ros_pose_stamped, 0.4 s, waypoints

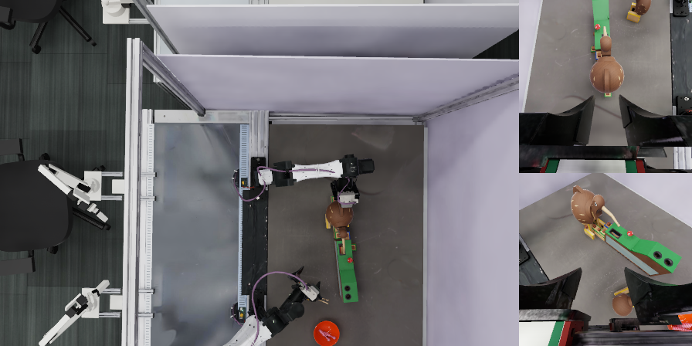R 227 -100 189, 62 69 -38, 74 -67 -2, 89. L 353 226 222, 6 -82 -56, -100 -7 -1, 47. Camera 56 289 2009, -3 2 -100, 100 1 -3
right_pose: {position: {x: 0.2270, y: -0.0998, z: 0.1886}, orientation: {x: -0.761, y: -0.333, z: -0.506, w: 0.232}}
right_gripper: {position: 0.0886}
left_pose: {position: {x: 0.3527, y: 0.2263, z: 0.2215}, orientation: {x: 0.647, y: -0.603, z: 0.344, w: 0.316}}
left_gripper: {position: 0.0474}

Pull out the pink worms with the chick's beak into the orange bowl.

right_pose: {position: {x: 0.2276, y: -0.0944, z: 0.1913}, orientation: {x: -0.739, y: -0.350, z: -0.520, w: 0.245}}
left_pose: {position: {x: 0.3527, y: 0.2263, z: 0.2218}, orientation: {x: 0.642, y: -0.608, z: 0.347, w: 0.312}}
left_gripper: {position: 0.0481}
